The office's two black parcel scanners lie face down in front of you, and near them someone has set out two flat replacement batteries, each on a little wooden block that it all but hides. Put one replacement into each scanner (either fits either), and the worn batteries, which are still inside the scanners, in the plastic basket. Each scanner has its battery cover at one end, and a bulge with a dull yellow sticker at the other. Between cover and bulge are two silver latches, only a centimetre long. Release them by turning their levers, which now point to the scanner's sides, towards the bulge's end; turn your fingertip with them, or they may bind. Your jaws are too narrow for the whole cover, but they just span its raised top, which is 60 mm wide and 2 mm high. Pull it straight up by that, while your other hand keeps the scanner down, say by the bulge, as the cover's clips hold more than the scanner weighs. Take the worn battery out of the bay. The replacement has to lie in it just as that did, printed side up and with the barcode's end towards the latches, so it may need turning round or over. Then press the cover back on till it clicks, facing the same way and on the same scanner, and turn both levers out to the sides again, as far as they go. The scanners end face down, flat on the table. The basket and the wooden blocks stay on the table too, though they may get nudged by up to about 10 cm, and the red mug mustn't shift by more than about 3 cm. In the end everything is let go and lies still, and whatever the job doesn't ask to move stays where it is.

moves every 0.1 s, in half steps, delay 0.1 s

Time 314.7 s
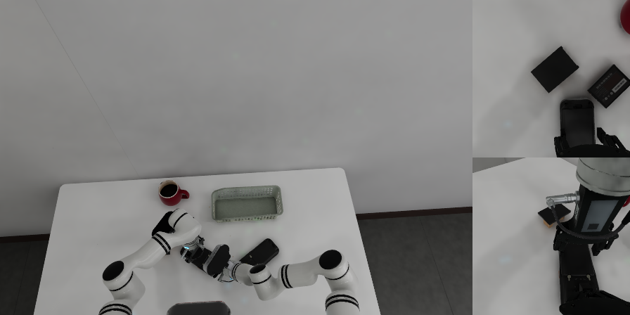C562 R478813310451582531553500585000e562714285 L465812319501600500553499585060e431719280

R499508497
R499506497
R501504498
R502504497
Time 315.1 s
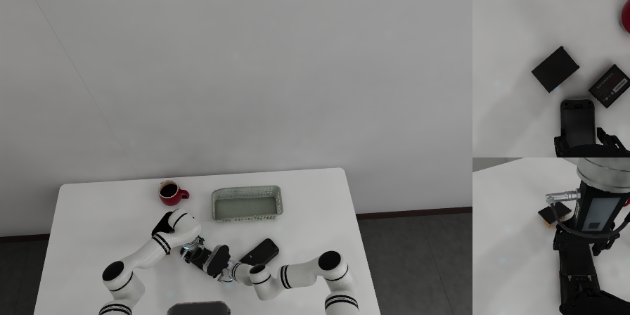C562 R478813310451581531553500585000e562715285 L464812319501600500553499585060e432719280

R502504497
R502504497
R502504497
R502504497
R502504497
R502504497
R502504497
R502504497
R502504497
R502504497
R502504497 L502508505494500506500
R502504497 L502514508488500509500
R502504497 L514506508493502505500
R502504497 L514504503
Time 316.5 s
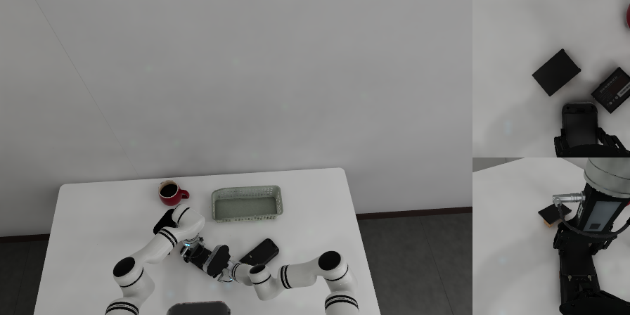C562 R478813310451581531553500585000e562715285 L464814320496600495553507585060e438717282

R502504497 L509508500
R502504497 L504506497
R502504497 L502502497
R502504497 L496500495
